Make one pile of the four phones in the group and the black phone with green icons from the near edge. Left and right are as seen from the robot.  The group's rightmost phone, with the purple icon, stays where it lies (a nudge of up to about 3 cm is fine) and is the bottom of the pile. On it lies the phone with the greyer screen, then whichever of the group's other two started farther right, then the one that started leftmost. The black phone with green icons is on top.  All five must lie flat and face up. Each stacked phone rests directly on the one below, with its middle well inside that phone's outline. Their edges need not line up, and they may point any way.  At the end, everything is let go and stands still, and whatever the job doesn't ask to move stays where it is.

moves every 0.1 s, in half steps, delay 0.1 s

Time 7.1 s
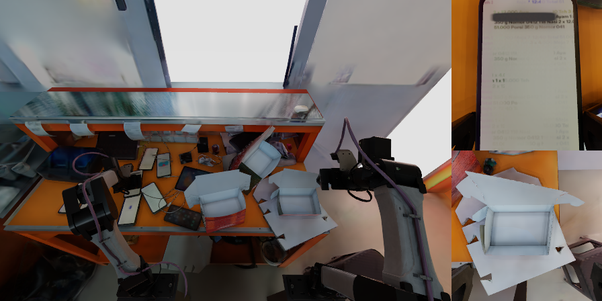C548 R594637336500587550600500499090 L381704371492590543597497525079

L556446437517444514490
L533448429517446514490
L488456416517450514490
L450464407515454511490
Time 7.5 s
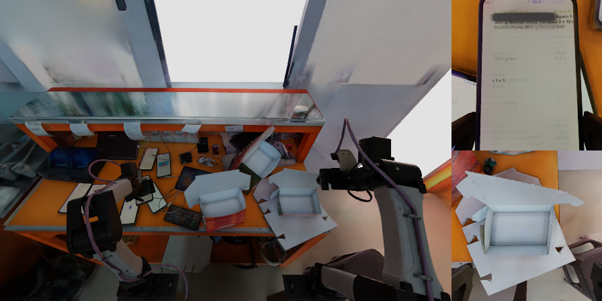C548 R594637336500587550600500499090 L396701359483590540591499542079

L432484413515466511490
L427502423513476511490
L442518452513486513490
L458524480513496513490
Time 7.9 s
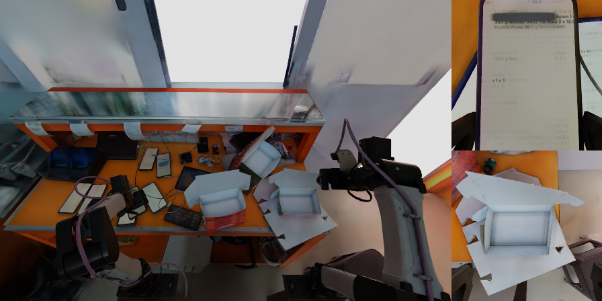C548 R594637336500587550600500499090 L389703343476590537582499557079

L469512505515500513490
L473508512513500511490
L479504506509498509490
L486500501507498507490
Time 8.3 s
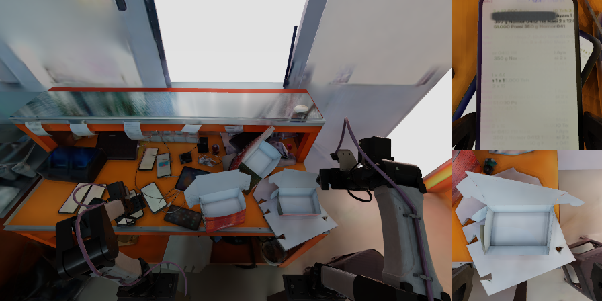C548 R594637336500587550600500499090 L386707342473588540582499557080

L490498497505498507490
L490496495503498506490
L490496495503496506490
L490496495503496506490
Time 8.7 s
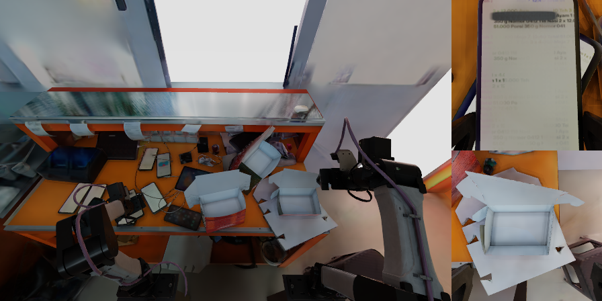C548 R594637336500587550600500499090 L385708343473587541583499556079

L492496495502496504490
L494496495
L495496493
L495496493
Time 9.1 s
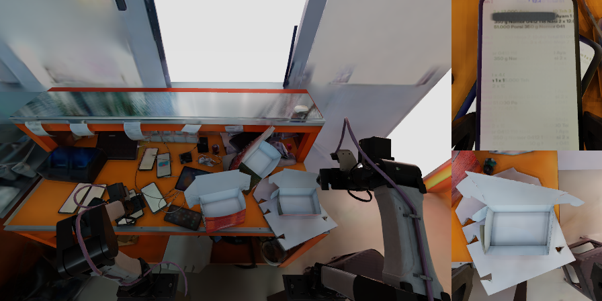C548 R594637336500587550600500499090 L385708343472586542583499556079

L495496493
L496496498
hold
hold
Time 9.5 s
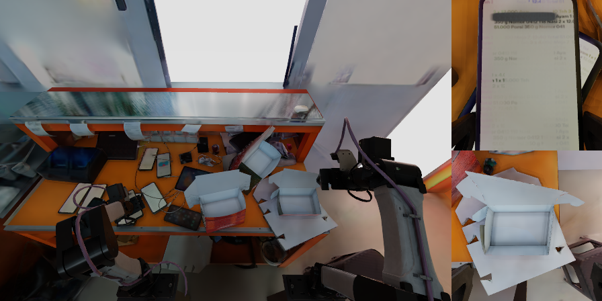C548 R594637336500587550600500499090 L384708342471586542582500557079

hold
hold
hold
hold
hold
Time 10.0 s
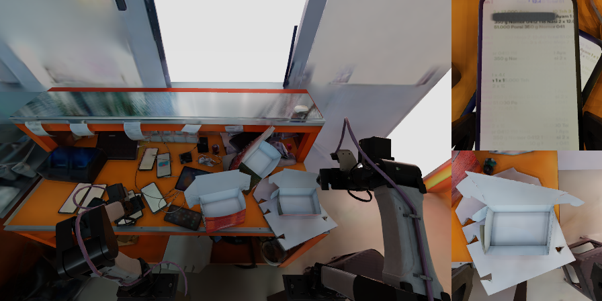C548 R594637336500587550600500499090 L384708342471586541582500557079

hold
L500498504502500500514
L500498504502500500511
L502498504502500500509
hold
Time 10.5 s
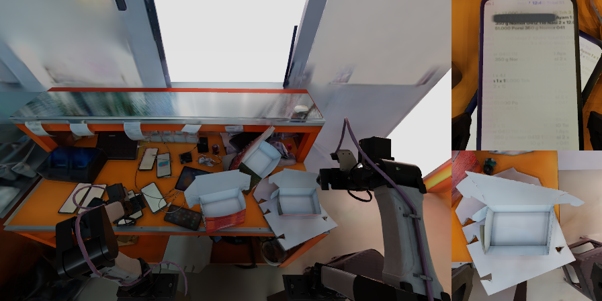C548 R594637336500587550600500499090 L384707342470586541582500558089

hold
hold
L503482508
L507462515
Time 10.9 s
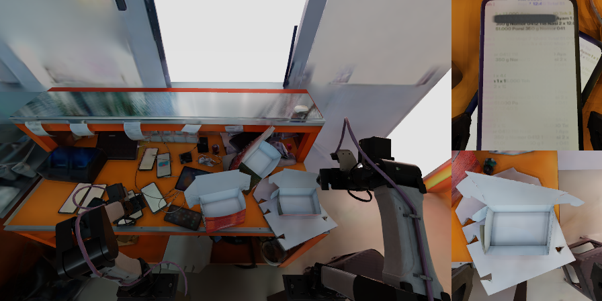C548 R594637336500587550600500499090 L384707342470586541581500558089

L512428527500502500500
L517404532498504500500
L517394534496512498500
L514394527492516497500
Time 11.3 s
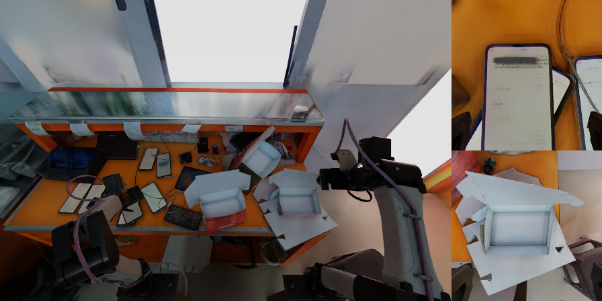C548 R594637336500587550600500499090 L383693349469583547582499557089

L494408524488522495500
L482420524486528495500
L452452524486534495500
L422488519485536493500
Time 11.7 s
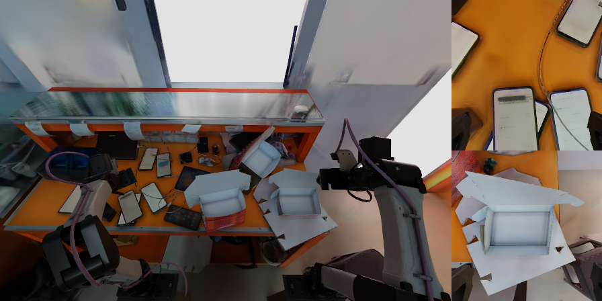C548 R594637336500587550600500499090 L379671358470579553586499550089

L403526511485540493500
L397538508489544493500
L397542506495548493500
L397540508498552496500
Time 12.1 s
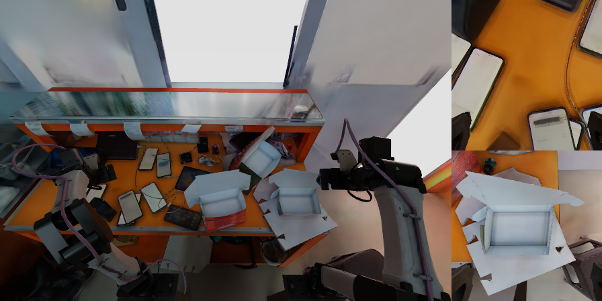C548 R594637336500587550600500499090 L359669360476581553591501541089

L397546506500552496500
L399552503503552494500
L408570495503548492500
L417584488503546492500
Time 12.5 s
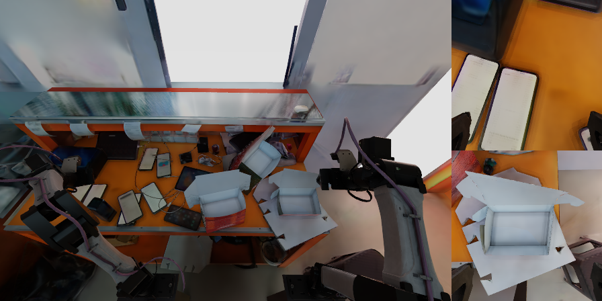C548 R594637336500587550600500499090 L336673360484581557597502524089

L448608477501540490500
L475622470501534490500
L511626467501526490500
L531622471503520490500
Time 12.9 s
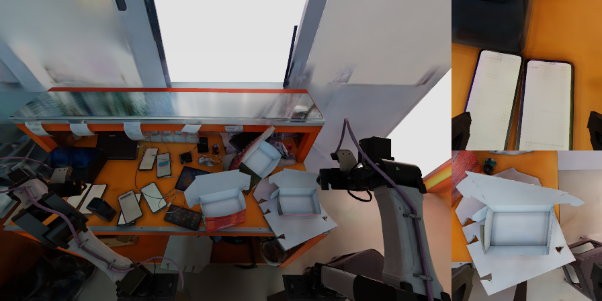C548 R594637336500587550600500499090 L323686355492581558599502512089

L540608478505516492500
L538584485506512497500
L525552494510510501500
L516530498510508501500
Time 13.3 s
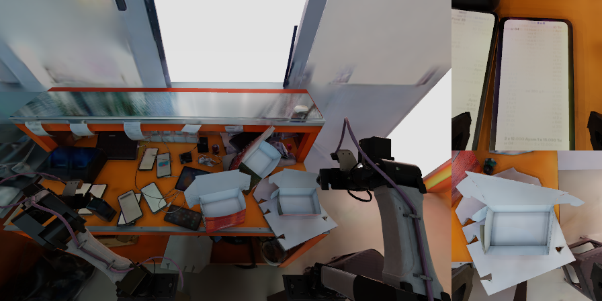C548 R594637336500587550600500499090 L329703350498583556600497507089

L510508501512506503500
L508498503510506501500
L512496501508506499500
L510492501508506497500
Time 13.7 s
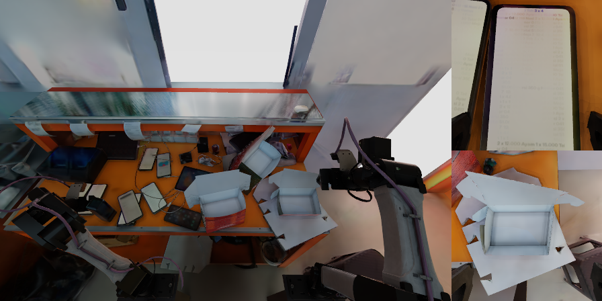C548 R594637336500587550600500499090 L329706350497582557600499506089

L512492501508506497500
L512494499506506497500
L512496499506504497500
L510498499
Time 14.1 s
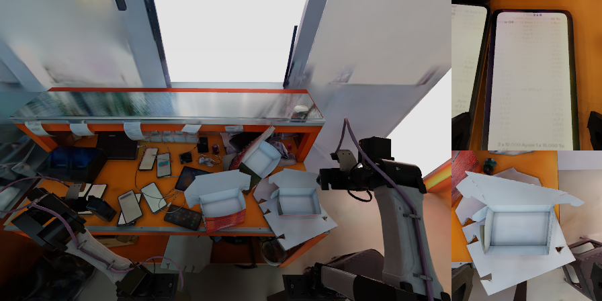C548 R594637336500587550600500499090 L330706350498581559600499505089

L508500501
hold
hold
hold
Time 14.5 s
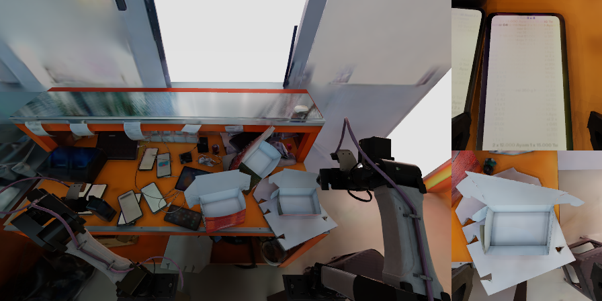C548 R594637336500587550600500499090 L331705350499580560600498504089

hold
L501508490
L501514484
L502514482498502500500
L497512490
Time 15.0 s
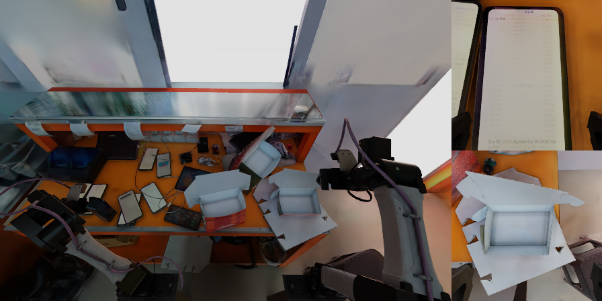C548 R594637336500587550600500499090 L331707349500580560600497504089

L496508498
L500512502
L500514502
L500520502
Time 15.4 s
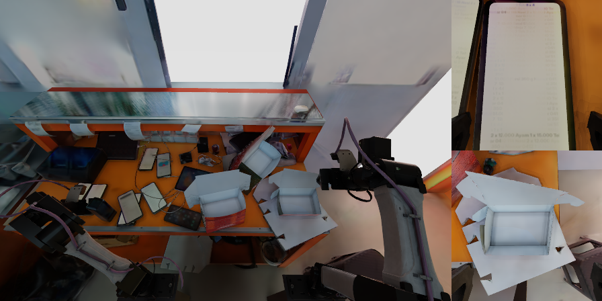C548 R594637336500587550600500499090 L331707348499580560600499503089

L500524502
L502528502
L504532502
L504534502
